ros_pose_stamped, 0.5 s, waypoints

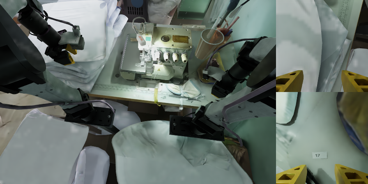R 178 -329 37, -3 0 -100, 83 -55 -2, 33. L 205 307 166, 2 -25 -97, -99 -16 2, 46. Camera -110 -21 581, 40 9 -91, 12 -99 -4
right_pose: {position: {x: 0.1785, y: -0.3295, z: 0.0372}, orientation: {x: -0.880, y: -0.474, z: 0.012, w: 0.005}}
right_gripper: {position: 0.0335}
left_pose: {position: {x: 0.2052, y: 0.3072, z: 0.1660}, orientation: {x: 0.757, y: -0.642, z: 0.089, w: 0.087}}
left_gripper: {position: 0.0456}

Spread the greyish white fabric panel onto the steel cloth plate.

right_pose: {position: {x: 0.1785, y: -0.3294, z: 0.0353}, orientation: {x: -0.875, y: -0.484, z: 0.017, w: 0.002}}
right_gripper: {position: 0.0334}
left_pose: {position: {x: 0.2064, y: 0.3067, z: 0.1337}, orientation: {x: 0.752, y: -0.647, z: 0.091, w: 0.087}}
left_gripper: {position: 0.0444}
